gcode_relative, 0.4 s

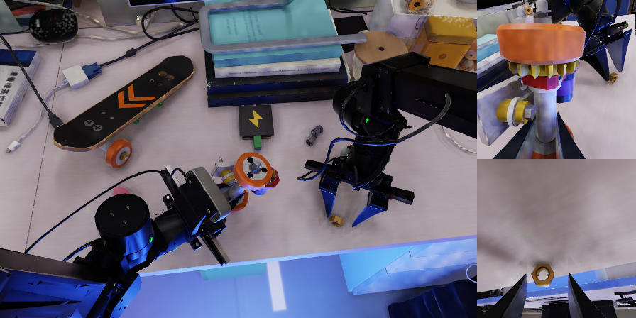R 276 -179 23, -44 22 -87, -48 -87 3, 38. L 316 -2 76, 50 -84 -19, -86 -47 -19, 18. Camera 77 17 605, 49 -5 -87, -11 -99 0

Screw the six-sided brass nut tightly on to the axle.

T1 G91 G1 X-2.7 Y0.7 Z-8.0 A0.1 B0.0 C0.1 S36.8
T2 G91 G1 X0.0 Y0.0 Z0.0 A0.0 B0.0 C0.0 S0.0
